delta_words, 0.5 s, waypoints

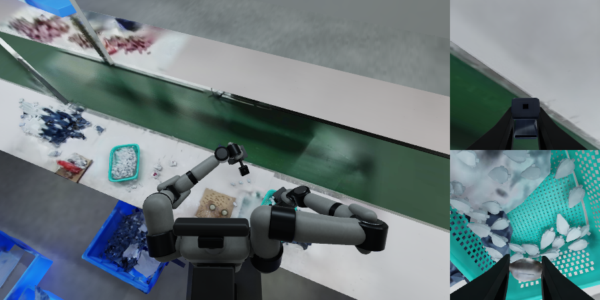R 241 1122 352, 0 100 1, -57 0 82, 26. L 23 1128 602, -11 97 24, -90 0 -43, 19. Camera 1198, -2 86 50, 100 2 0

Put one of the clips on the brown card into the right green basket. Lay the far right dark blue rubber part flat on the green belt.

R right 3 down 43 near 5 cw 1 close 10 L right 119 down 16 away 32 ccw 4 tipright 1 close 13
